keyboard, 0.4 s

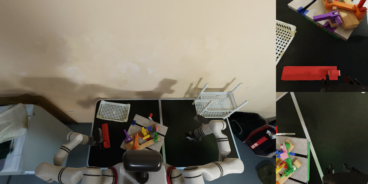R 357 1177 275, -33 94 -1, 90 31 -31, 33. L -271 1241 248, 34 94 7, 21 -1 -98, 47. Camera 1329, 0 87 50, 100 0 0

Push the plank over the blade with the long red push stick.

L> d5 f15 w1 x1
